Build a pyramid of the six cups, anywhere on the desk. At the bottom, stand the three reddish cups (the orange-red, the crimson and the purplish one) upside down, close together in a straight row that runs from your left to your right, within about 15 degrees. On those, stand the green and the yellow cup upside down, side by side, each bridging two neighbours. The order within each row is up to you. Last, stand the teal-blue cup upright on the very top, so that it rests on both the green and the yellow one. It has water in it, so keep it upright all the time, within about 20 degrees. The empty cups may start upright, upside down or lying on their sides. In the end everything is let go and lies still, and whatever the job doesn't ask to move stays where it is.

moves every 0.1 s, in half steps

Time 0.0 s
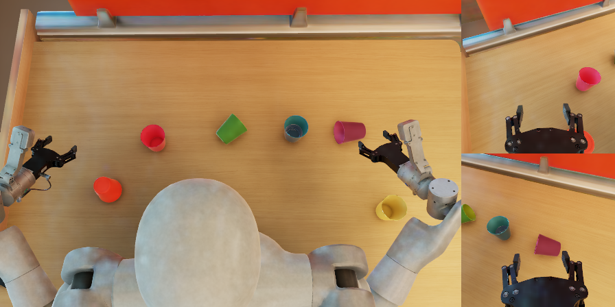C572 R597755342468558575592498540071e576742227 L384754338530558576593501463070e400737221

R497512503501510503460 L505508493500508500500
R493524508501518503460 L510516487501514498500
R483534510501526507467e448514479 L514530477502520496500
R482536512503534508486e430518482 L520538472502526496500e468464472
R481544505501536509495 L524548462501528498500e463456468
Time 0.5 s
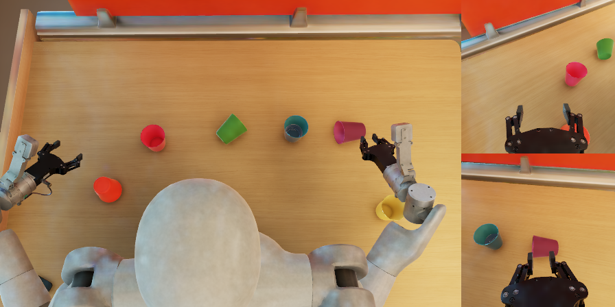C572 R596762345485556581598501518028e565746225 L388759333544554571585500447070e397733218

R479542509503536510500 L523558453498528499500
R480536511503534508500 L528560453499528497500
R479534513504532510500 L529556456501526498500e476470486
R484520508503520508500e462500493 L518538471501516498500e469462485
R483520510502520505500e470496488 L515540467498516499500
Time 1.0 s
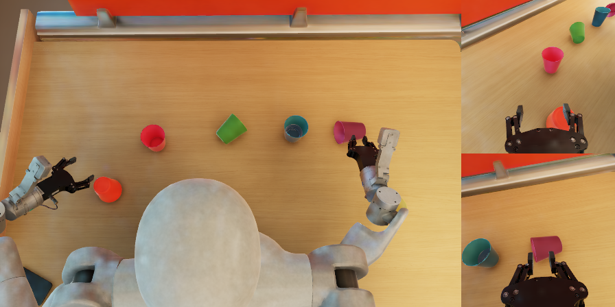C572 R593770347504553584599507491027e546748225 L394771324559553561572500430070e391726214

R495518502499514502500e488496487 L510526480498512499500e487486501
R486520503502514505500 L513528479499512497500e490492504
R498514499500512500500e491496490 L508516486500510500500e494496504
R488516502500510504500 L508518486500508500500
R498510499e511496489 L504508495e498500504
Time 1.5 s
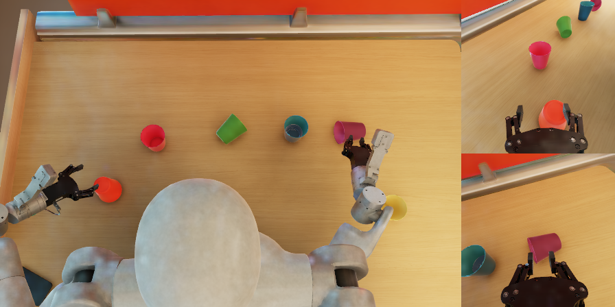C572 R591773348513553584597509480027e542748223 L396776320565552555565500424070e389725215

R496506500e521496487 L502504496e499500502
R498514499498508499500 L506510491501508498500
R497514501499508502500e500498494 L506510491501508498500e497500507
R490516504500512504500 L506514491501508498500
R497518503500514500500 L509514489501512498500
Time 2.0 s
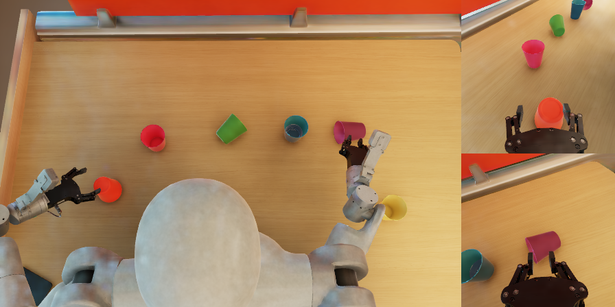C572 R591776349519553583595510472027e543747222 L398779317569551551560500420070e389725217

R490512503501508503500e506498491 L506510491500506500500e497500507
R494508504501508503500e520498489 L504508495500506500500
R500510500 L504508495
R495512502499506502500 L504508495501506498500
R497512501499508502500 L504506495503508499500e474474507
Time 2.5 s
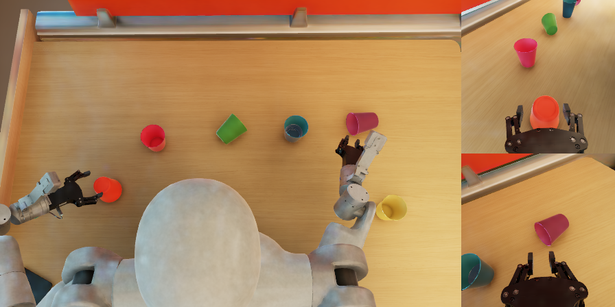C572 R590779349524553581593512465027e542747221 L399781316572550548555500417070e388725218

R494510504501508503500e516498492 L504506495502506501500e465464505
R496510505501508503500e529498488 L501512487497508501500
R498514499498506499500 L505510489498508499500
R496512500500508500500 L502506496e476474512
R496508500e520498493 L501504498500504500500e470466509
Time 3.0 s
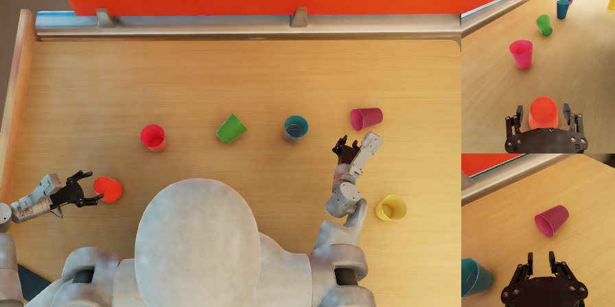C572 R589781350529553580590514458027e543747221 L400782315575549545551500414070e382719220

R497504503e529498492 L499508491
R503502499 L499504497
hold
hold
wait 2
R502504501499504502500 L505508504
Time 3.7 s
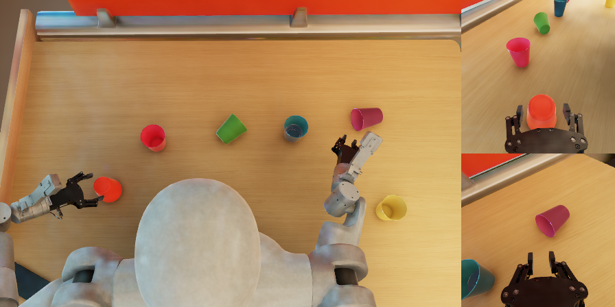C572 R589781350530553579589514457027e547746220 L400783314575550543550500413070e380717221

R505508504499506502500 L509516510
R503508510501508503500e519502506 L513524510e489492517
R504504510503508503500e528502505 L513530510e485490520
R504504510502506501500 L510534502
R505508509500508500500 L509530504
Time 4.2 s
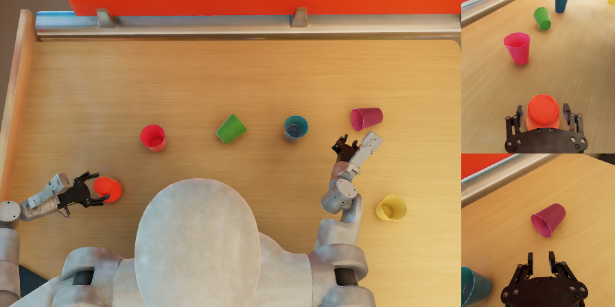C572 R591784351534553577586515451027e549747221 L403790316575550543550500413070e378717225

R504508512501512503500e516504513 L507520505
R505508515503514503500e524504514 L505512504e491490511
R507506516502512501500 L503506503502500501460e485482511
R505508515501512503500 L502506496499502502460
R505508515503512503500e511506522 L501504498500500500460
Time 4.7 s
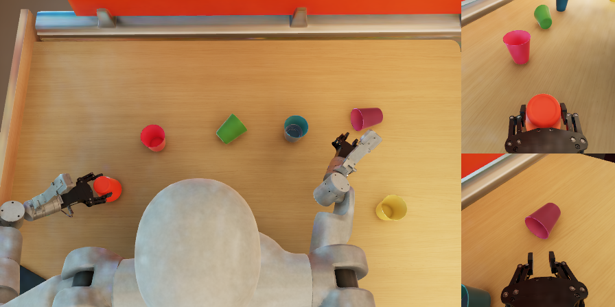C572 R592786353541554573580517442027e550748225 L404792317575550544550501414060e377716227

R505508515503514503500e520504519 L501504498500500500460
R507506514502512501500 L501490498498500499460e487478501
R504506517501512503500 L501478498e481466499
R505508515501514503500 L521468496499504502490
R504506517503514503500e517504526 L543464496500506500490
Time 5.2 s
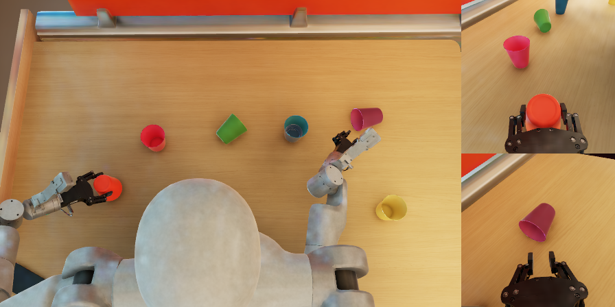C572 R594789356550554568570520432027e550750231 L406787317575550543550500413060e374711227

R503506514503512503500e528502520 L562472495500508500490
R507502514502508501500 L568484497500508500490
R504504512501508503500 L564488496500508500490
R504504512501508503500 L566492497498506499490
R504504510501510503500e518502518 L573496495498508499490
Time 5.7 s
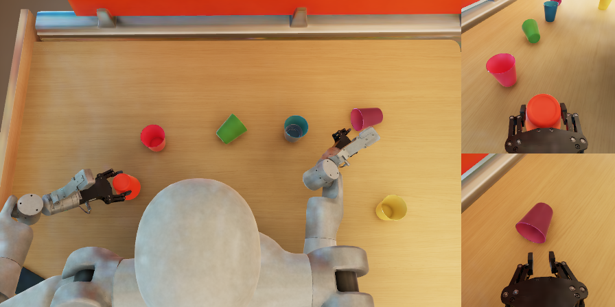C572 R595791358554555563564522426027e553751236 L422784317577551538544500410060e374709225

R505504509502510501500e525500519 L571494496500508500490
R505502513503506499500 L571492501501506498490
R504504512501508503500 L575494501501506498490e513526499
R504504510501510503500 L572494499501508498490e515528500
R504502512503510503500e512500522 L571494501501508498490
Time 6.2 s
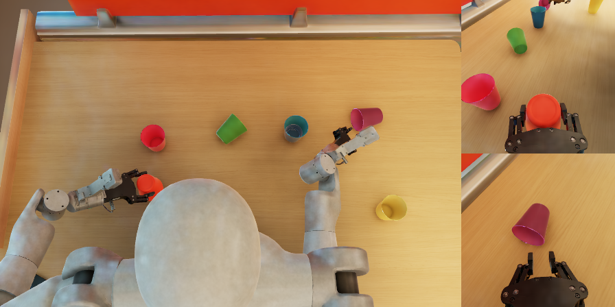C572 R596793359558555560558523422027e554751240 L438783316580550534539500408059e376713225

R504504510501510503500e519500523 L573496502501506498490
R508500512501508498500 L573494502501506498490
R505502513502508501500 L573496502501508498490
R504504512503508503500 L575498502503508499490
R502504512503510503500 L571498501503506499490
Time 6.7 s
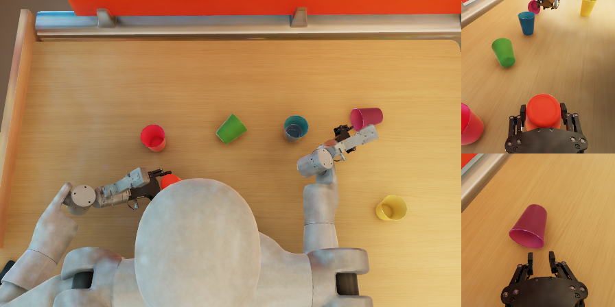C572 R598795361562556555550525417027e556751245 L458784316581550529533500406059e380721229

R503506510501510503500e512498524 L571500501501506498490
R504504512501510503500e516498524 L575504501500506500490
R510500513503508499500 L573502502501506498490
R504500512502508501500 L573502502501506498490
R501504509501506503500 L570508503501506498490
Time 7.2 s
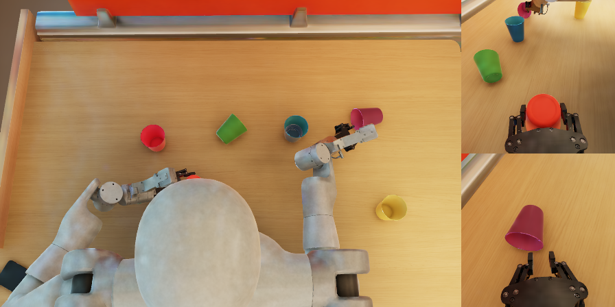C572 R599797363566557550543526414027e556751250 L475786316583551524528500404059e386729233

R502500512501506503500 L568506502e540540512
R502500505 L540504501e528526505
R501500507502504501500e510498513 L534502501
R502502505502506501500e512498513 L532506500
R505498509 L534504501
